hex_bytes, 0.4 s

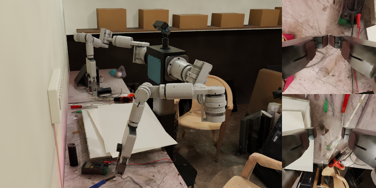R -393 727 2014, 0 100 1, -37 -1 93, 101. L -118 840 1108, -27 96 -1, -3 0 100, 15. Base. Camera 876, 0 34 94, 100 0 0

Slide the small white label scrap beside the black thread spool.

80080080080080080000085F81B87B7F17F07F5D9D800800800
